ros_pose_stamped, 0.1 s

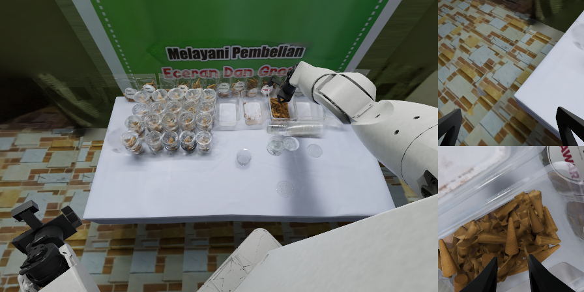R 520 -750 90, 20 -5 -98, 31 -94 11, 29. L 603 280 307, 79 6 -61, -3 -99 -15, 89. Base. Head -43 60. Camera 183 3 951, 36 -33 -87, -68 -73 -1
right_pose: {position: {x: 0.5200, y: -0.7498, z: 0.0903}, orientation: {x: 0.981, y: 0.164, z: 0.095, w: 0.039}}
right_gripper: {position: 0.0288}
left_pose: {position: {x: 0.6028, y: 0.2802, z: 0.3067}, orientation: {x: -0.895, y: 0.047, z: -0.439, w: 0.058}}
left_gripper: {position: 0.0891}
base: {forward: 0.0000, left: 0.0000, turn_left: 0.000}
head: {pan: -0.752, tilt: 1.053}

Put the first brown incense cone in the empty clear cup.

right_pose: {position: {x: 0.5189, y: -0.7500, z: 0.0897}, orientation: {x: 0.981, y: 0.165, z: 0.092, w: 0.040}}
right_gripper: {position: 0.0290}
left_pose: {position: {x: 0.6029, y: 0.2801, z: 0.3068}, orientation: {x: -0.896, y: 0.047, z: -0.438, w: 0.059}}
left_gripper: {position: 0.0889}
base: {forward: -0.0001, left: -0.0001, turn_left: 0.000}
head: {pan: -0.751, tilt: 1.053}
